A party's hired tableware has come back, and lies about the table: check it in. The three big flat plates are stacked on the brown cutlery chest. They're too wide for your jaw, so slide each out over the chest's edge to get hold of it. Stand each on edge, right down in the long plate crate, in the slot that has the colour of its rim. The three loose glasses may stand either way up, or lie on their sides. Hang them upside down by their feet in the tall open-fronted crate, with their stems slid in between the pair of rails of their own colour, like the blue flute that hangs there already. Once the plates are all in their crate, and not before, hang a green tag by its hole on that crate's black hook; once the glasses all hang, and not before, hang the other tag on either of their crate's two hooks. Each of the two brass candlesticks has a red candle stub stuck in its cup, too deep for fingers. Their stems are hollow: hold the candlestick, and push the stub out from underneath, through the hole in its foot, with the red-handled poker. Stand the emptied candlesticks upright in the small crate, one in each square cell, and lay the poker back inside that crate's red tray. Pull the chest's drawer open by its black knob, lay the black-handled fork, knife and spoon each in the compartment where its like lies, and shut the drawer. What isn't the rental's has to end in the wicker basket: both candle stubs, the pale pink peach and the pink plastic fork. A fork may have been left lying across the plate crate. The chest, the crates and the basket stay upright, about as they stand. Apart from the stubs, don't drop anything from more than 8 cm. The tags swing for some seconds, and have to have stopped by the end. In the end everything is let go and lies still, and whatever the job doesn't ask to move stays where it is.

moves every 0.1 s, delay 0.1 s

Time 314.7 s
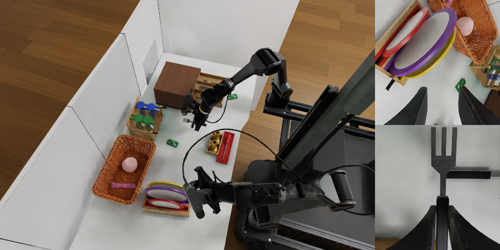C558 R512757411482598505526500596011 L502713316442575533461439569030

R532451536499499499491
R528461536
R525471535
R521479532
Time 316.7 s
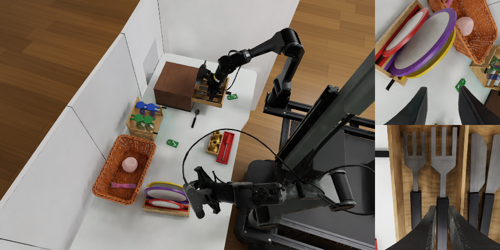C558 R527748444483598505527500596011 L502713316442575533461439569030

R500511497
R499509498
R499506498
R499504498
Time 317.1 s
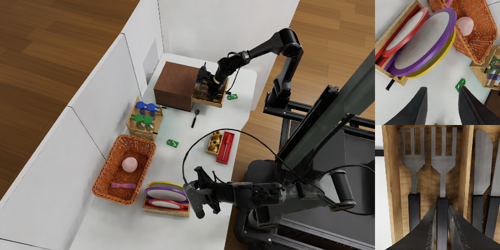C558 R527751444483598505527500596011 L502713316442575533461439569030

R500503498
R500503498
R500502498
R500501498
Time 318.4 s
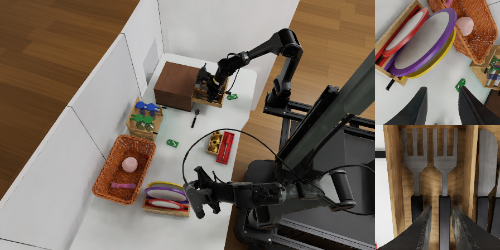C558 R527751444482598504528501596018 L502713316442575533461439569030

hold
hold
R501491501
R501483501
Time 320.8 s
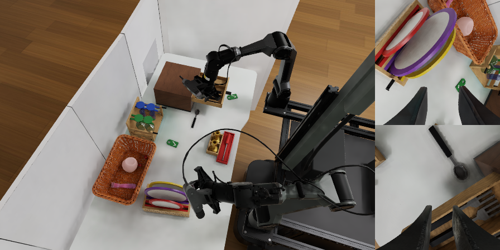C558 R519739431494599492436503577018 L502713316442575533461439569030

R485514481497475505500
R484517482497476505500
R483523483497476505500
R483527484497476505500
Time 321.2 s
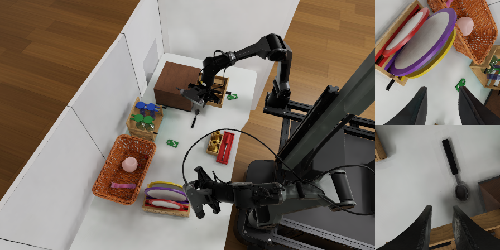C558 R516746427495599489417502556018 L502713316442575533461439569030

R487518487497484504500
R488516491498488503500
R488515494498491503500
R488516495497491503500
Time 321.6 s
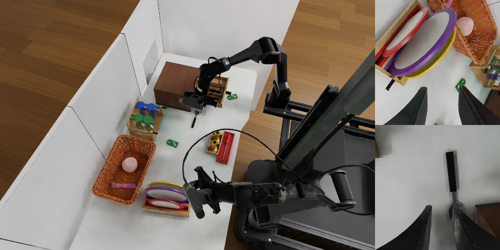C558 R513754425496599487408501539018 L502713316442575533461439569030

R488512495497493503500
R489508496497495503500
R489505498497497503500
R489504499497498503500
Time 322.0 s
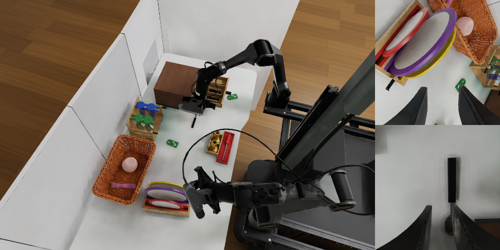C558 R512760424497599486405501531018 L502713316442575533461439569030

R489503500497499502500
R489503500497499502500
R490503499498499502500
R491501499498499503500
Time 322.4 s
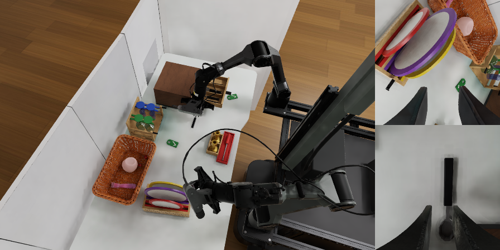C558 R510763425497599485404502528018 L502713316442575533461439569030

R492499498498500503500
R493497498498500503500
R494496498497501502500
R494496498497501502500
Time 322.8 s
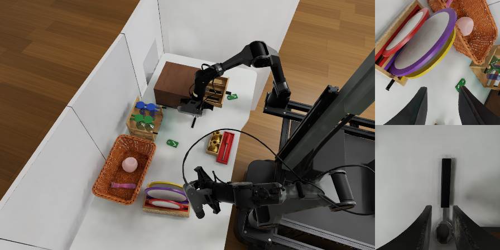C558 R509764425497599485404501526018 L502713316442575533461439569030

R495496498497501502500
R495496498498501502500
R495496498
R496497499
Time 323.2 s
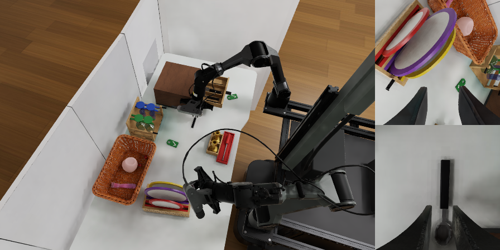C558 R509764424496599484404501527018 L502713316442575533461439569030

R497497499
R498498500
hold
hold
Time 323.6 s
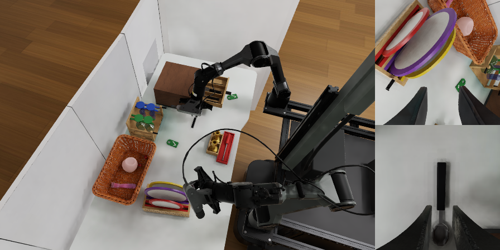C558 R508763424495598483404500527018 L502713316442575533461439569030

hold
hold
R500508497500500500512
R500516495500499500512
R500516495500499499508
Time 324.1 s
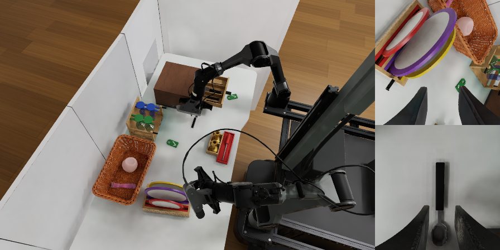C558 R507763424494598483404499528026 L502713316442575533461439569030

R503519495
R504520495
R503519494
R504515495
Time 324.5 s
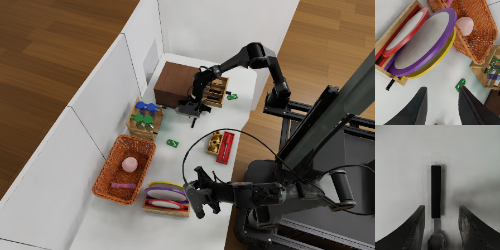C558 R506768424494598483404499528030 L502712316442575533461439569030

R505513495
R505513496
R505514496
R505514496
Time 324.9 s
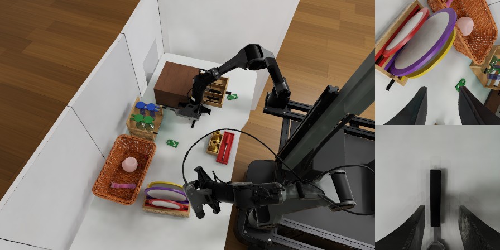C558 R506771423494598483404499528030 L502712316442575533461439569030

R505514495
R505512495
R505510496
R506507497
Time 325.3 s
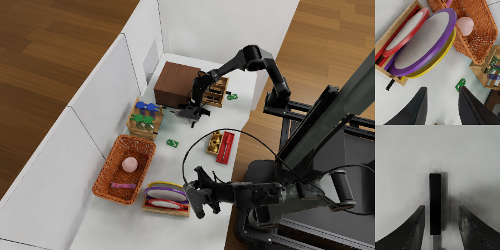C558 R506774423494598483404499528030 L502712316442575533461439569030

R506506497
R506505497
R506505497
R505504498
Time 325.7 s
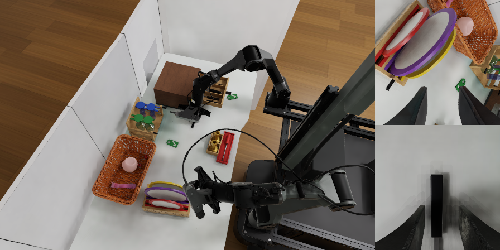C558 R506774422494598483404499528030 L502712316442575533461439569030

R503503499
hold
hold
hold
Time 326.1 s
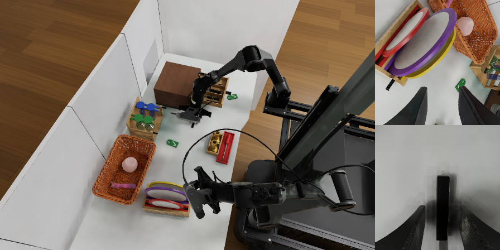C558 R507775422496598483404500527030 L502712316442575533461439569030

hold
R500500500500500500470
R500500500500500500470
R500500500500500500484
R500500500500500500491
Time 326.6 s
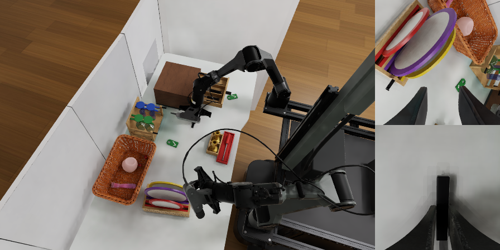C558 R507775422496598483404500527011 L502712316442575533461439569030

R500500500500500500491
R500500500500500500491
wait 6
R499485496499501500491
R498469492499502500491
R497455480498507500491
R494443469497511501490
R496434470497515501490
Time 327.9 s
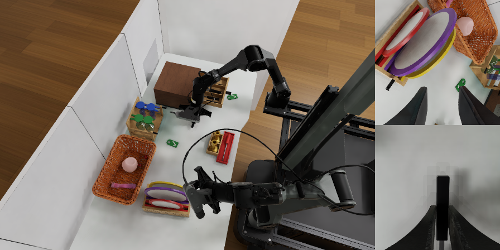C558 R507769418496598481405502531011 L502712316442575533461439569030

R501431475498517501490
R508431498499520500490
R512434518500521500490
R513449535500521500490
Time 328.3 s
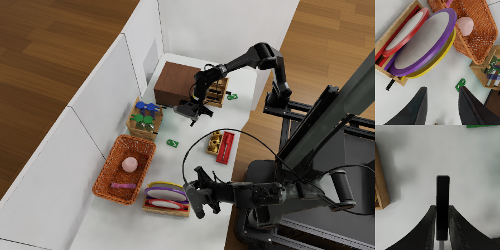C558 R508749410493598479412504548011 L502712316442575533461439569030

R512463544501519500490
R512474547501518500490
R514483548502518499490
R515487548502519498490
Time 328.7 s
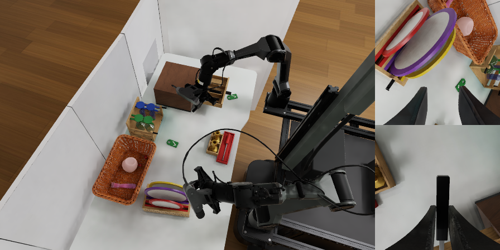C558 R511738421489598481424504565011 L502712316442575533461439569030

R512490543502518498490
R512491543502519498490
R513491545502521499490
R511491536502517499490
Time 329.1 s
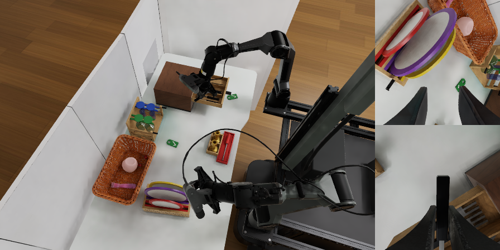C558 R514736434488598484439505579011 L502712316442575533461439569030

R510492537503518499490
R511492539503521499490
R513492543503524499490
R514493545503526499490
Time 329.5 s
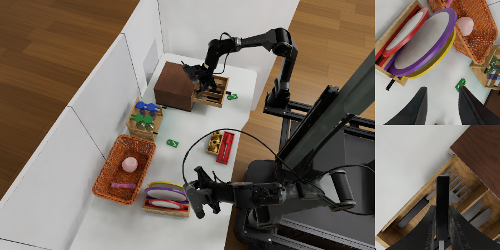C558 R517735445487598488457505590011 L502712316442575533461439569030

R514493543503526500490
R514494542503527500490
R513495541503527501490
R512496541504527502490
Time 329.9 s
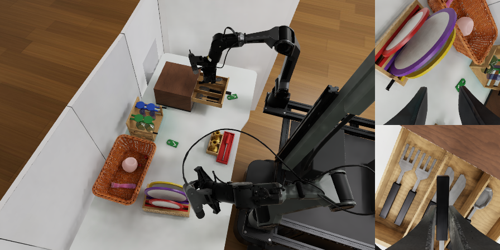C558 R522735457487599493484505599011 L502712316442575533461439569030

R511499541504526503490
R510502540504526503490
R507507535503523503490
R505510529503520503490
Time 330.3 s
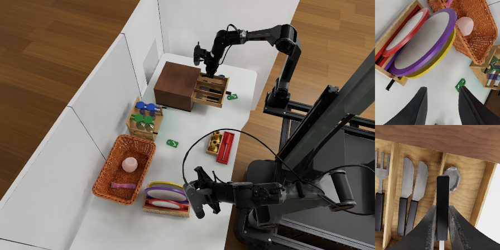C558 R525737468485599499512502599011 L502712316442575533461439569030

R502513521502513502490
R501515514502508501490
R500516510502504501490
R500515508502502501490
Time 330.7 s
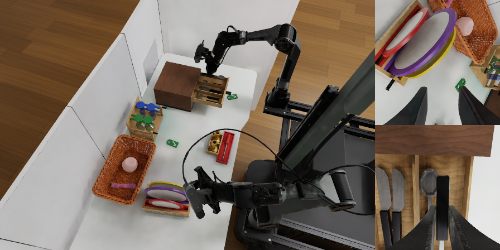C558 R526742473484599502526502597011 L502712316442575533461439569030

R500513507
R500507507
R500506507
R500506507
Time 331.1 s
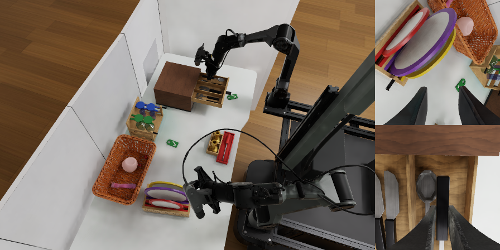C558 R526746473484599502526502596011 L502712316442575533461439569030

R500508507
R500508506
R500507506
R500504506
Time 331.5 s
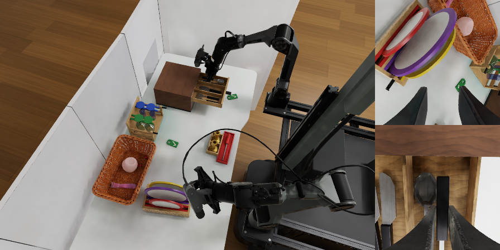C558 R526749473483599503527502596011 L502712316442575533461439569030

R500501506
R501500506
R501500506
R501499506
R500499506
R500499505
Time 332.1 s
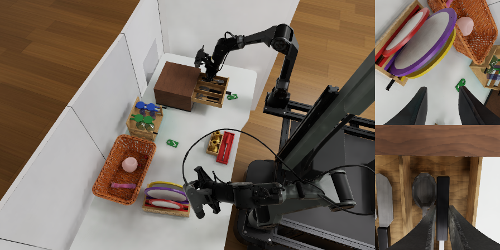C558 R526750473483599503527502596011 L502712316442575533461439569030

R500499504
R500499502
hold
hold
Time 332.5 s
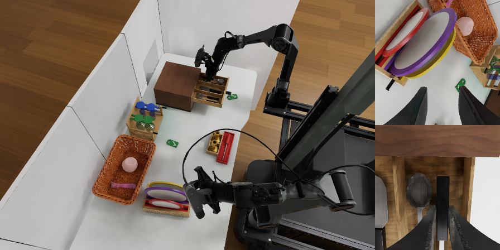C558 R526750474484599504527501596011 L502712316442575533461439569030

hold
R499499500500500500514 L495508511497505499518
R499499500500500500507 L489515523494510498518
R499499500500500500505 L488517525493511497510
L486518527493511498500
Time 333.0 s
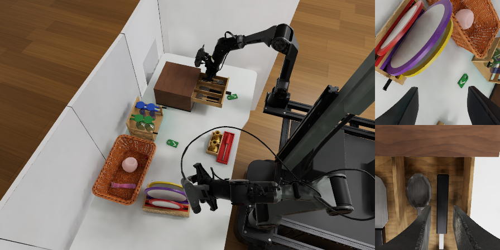C558 R526750474484599504527501596019 L501715320446577535465442574047

L485518530493511498500
L486516530493511499500
R500494500 L486517531492511499500
R501488500 L486519532492511499500
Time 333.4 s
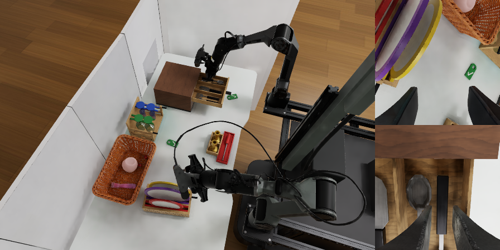C558 R526749474483598504527501596018 L497722330454582535474450583048

R502484500 L487519532492511499500
R504481499 L487519533492511499500
R504479498 L487520534492511499500
R505479498 L487520534492511499500
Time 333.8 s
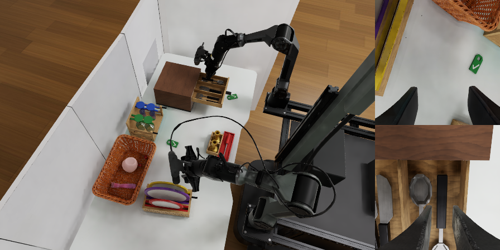C558 R526746474484599504527501596018 L493729341461586533485459590048

R511480494501500502500 L488521534492511499500
R518481490502500503500 L488521535492511499500
R522483487502500504500 L489521534492511499500
R529488484502500505500 L489521535491511499500
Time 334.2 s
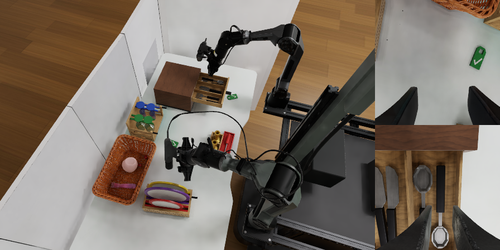C558 R529739474481598506528500596018 L489737353467590530497468595048

R534492481502500506500 L490522535491511500500
R535494480502500507500 L491523534491511499500
R534497481502500507500 L492524533491511499500
R533499482502499507500 L492524533490511499500
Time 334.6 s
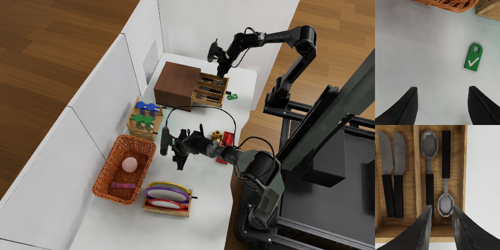C558 R540736468475597508529500596018 L485744365471592525509476597048

R532501483503499507500 L493523532490511499500
R529507484503499507500 L493523532490511499500
R526512485502500507500 L494523531490511500500
R524515487502500507500 L494523531490511500500
